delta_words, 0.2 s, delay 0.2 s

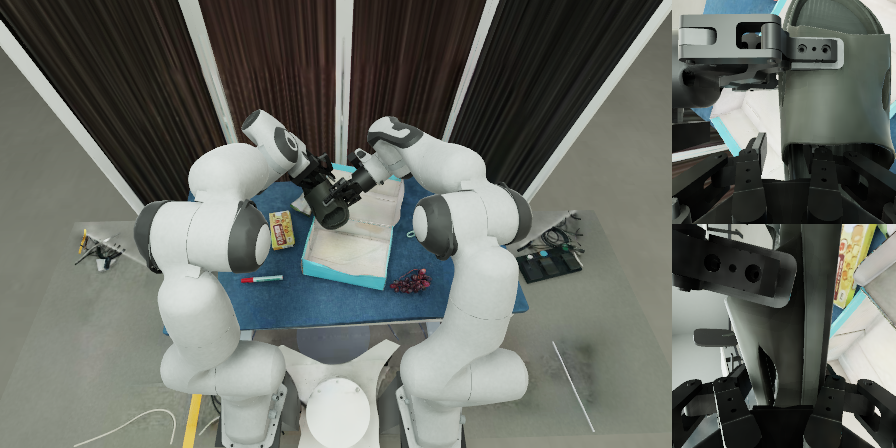R -19 947 665, -79 45 -43, 39 90 21, 51. L -34 923 741, 57 82 3, -74 53 -41, 34. Camera 1164, 0 85 53, 100 0 0

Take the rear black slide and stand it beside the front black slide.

R away 1 close 38 L down 1 near 1 close 34
